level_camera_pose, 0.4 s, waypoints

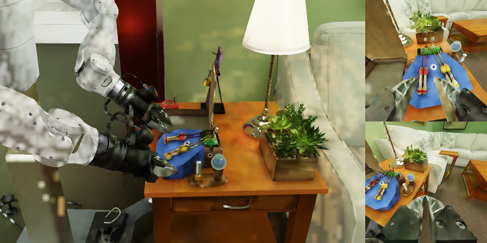R -28 530 696, 78 53 33, 39 0 -92, 7. L -47 575 997, 78 62 -5, -9 4 -100, 36. Camera 681, 0 49 87, 100 0 0
R493633424578553533539500408007 L488644499578562495491504400036

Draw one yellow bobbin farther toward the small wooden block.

L492648479556582508524493403016
